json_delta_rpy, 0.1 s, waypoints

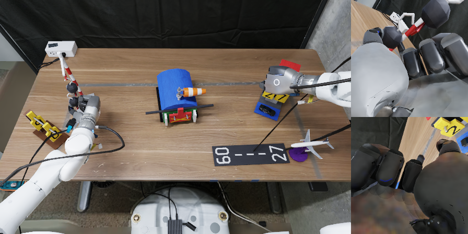R 564 -337 221, 75 -41 -52, -49 -87 -3, 33, tips -82 -142 224, -78 -183 224, -38 -138 130, -17 -140 127, 0 -150 119. L 572 430 118, 55 83 2, 83 -55 -2, 33, tips -57 150 219, -58 195 221, -22 148 125, -2 150 121, 15 159 110. Camera 22 35 869, 53 -1 -85, -2 -100 0

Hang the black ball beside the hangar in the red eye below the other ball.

{"right": {"position": {"x": 0.0, "y": -0.1, "z": 0.4}, "rotation": {"roll": 0.0, "pitch": 0.6, "yaw": 0.0}, "grip": 0.36, "thumb": {"thumb_x": 0.4, "thumb_y": -0.9, "thumb_z": -0.2}, "index": {"index_x": 0.4, "index_y": 1.1, "index_z": -0.2}, "little": {"little_x": 0.0, "little_y": -0.1, "little_z": -0.1}}, "left": {"position": {"x": 4.0, "y": -12.1, "z": 0.7}, "rotation": {"roll": 0.1, "pitch": 0.0, "yaw": 2.0}, "grip": 0.00, "thumb": {"thumb_x": -0.2, "thumb_y": -0.5, "thumb_z": 0.1}, "index": {"index_x": 0.2, "index_y": -0.6, "index_z": -0.1}, "middle": {"middle_x": 0.0, "middle_y": 0.0, "middle_z": 0.1}}}
